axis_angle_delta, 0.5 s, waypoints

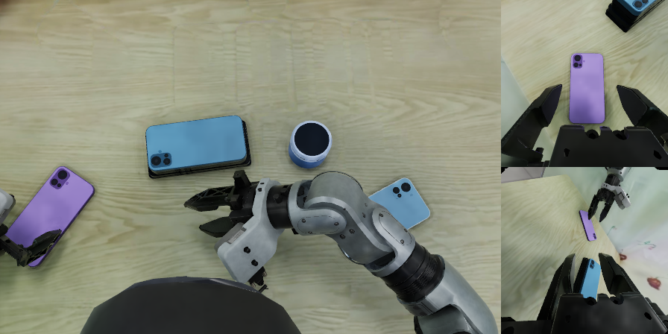R 205 48 126, 0 86 -51, 62 40 68, 34. L 210 290 53, 51 -35 -78, -56 -83 1, 82. Camera 111 -15 705, 26 0 -97, 1 -100 0

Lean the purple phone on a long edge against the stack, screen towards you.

right position: -0.7 0.8 0.0; rotation: -0.07 -0.49 0.87 6.4; gripper: 3.4
left position: -0.1 0.0 0.0; rotation: 0.72 -0.49 0.50 0.3
